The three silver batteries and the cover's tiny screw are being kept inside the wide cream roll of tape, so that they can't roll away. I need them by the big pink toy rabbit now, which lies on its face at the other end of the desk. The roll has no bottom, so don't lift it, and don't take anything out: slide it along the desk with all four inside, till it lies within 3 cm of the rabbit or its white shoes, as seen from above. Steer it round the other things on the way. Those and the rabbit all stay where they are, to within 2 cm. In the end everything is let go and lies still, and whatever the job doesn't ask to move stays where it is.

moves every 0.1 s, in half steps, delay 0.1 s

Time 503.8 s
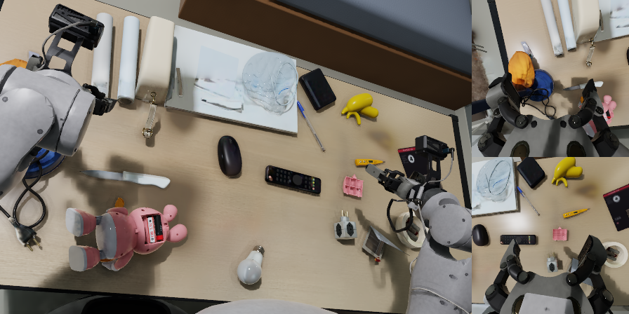C560 R673667319506573568599502488119e651649206 L495662334509582557598504480121e444632238

R579508486492510497493
R552502494496506499500
R550504495496506501492e534474495
R563508491494508501492e542466496
R579510486492510497495
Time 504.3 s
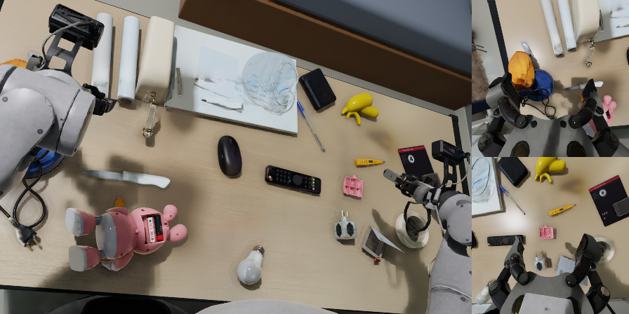C560 R688669317510576564598502482105e658644206 L495662334509582557598504480121e444632238

R551506490494506499500
R550506495496506499492
R564510493494508499492e529472506
R575512489494510499495e533466507
R551508492494506499500
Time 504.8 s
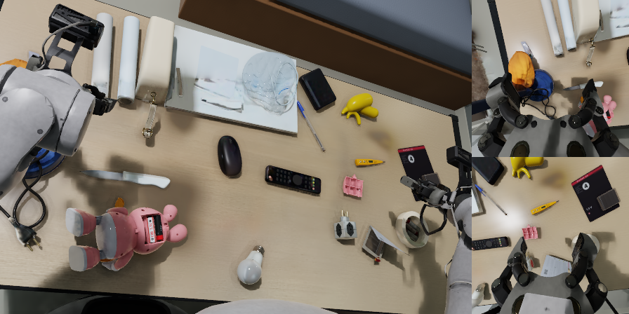C560 R703672315515580559597500476095e664638207 L495662334509582557598504480121e444632238

R547514493494504501491
R558518494494506501491
R571520490494510499495
R546512493496506499500
R546516493494506501492e518478514
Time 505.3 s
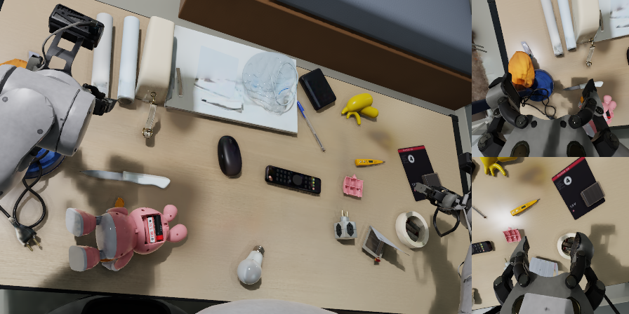C560 R717676312518583553595499470087e669634211 L495662334509582557598504480121e444632238

R556526494494508501492e519476521
R569530490492510499495
R544518494494506499500
R542522496496506499495
R548534495496506499495
